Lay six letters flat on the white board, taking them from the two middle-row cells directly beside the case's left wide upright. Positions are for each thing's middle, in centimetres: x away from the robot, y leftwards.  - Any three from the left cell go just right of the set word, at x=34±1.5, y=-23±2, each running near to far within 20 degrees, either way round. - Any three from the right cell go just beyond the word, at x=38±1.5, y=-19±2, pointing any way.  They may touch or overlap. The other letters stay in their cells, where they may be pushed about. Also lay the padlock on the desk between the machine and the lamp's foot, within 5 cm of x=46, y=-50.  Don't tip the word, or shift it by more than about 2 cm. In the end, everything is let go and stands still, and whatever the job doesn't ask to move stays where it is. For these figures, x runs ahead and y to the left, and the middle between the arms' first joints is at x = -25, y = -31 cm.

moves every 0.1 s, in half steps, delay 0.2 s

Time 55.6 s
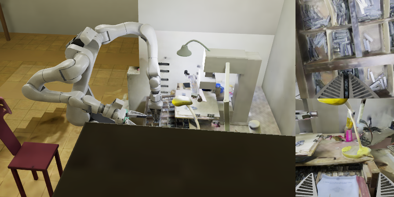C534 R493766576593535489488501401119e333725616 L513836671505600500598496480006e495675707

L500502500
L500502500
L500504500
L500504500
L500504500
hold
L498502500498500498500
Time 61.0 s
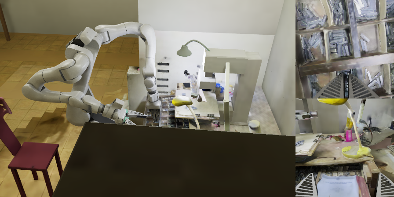C534 R493766576593535489488501401119e333725616 L514836671515599498597485479006e495676710

hold
hold
hold
L500502500
hold
hold
L500502500
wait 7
L500502500
hold
hold
hold
hold
hold
L500502500500500500493
L500502500500500500493
hold
hold
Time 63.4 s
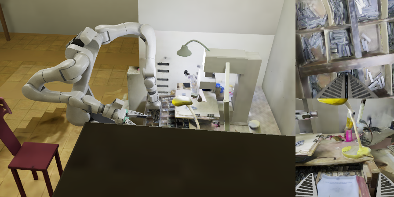C534 R493766576593535489488501401119e333725616 L513837671515599498597485479002e495676710

L502494500
L500488500
L498474500
L500464500
L502458502
L502456500
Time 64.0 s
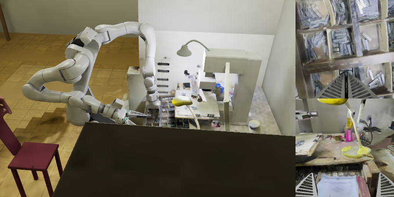C534 R493766576593535489488501401119e333725616 L512834671515599498597485479002e494674710

L504470500
L506486497
L502494500
L502494500
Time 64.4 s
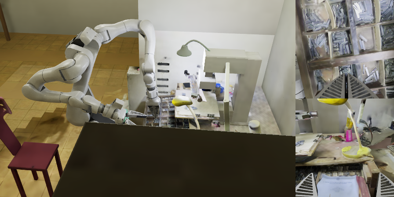C534 R493766576593535489488501401119e333725616 L512829671515599498597485479002e493669712

L502494500
L504494500
L504496500
L502496500
L502496498
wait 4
L520468498496484498498
L536440496493468495498
L550426497493464491498
L546426497493464491498
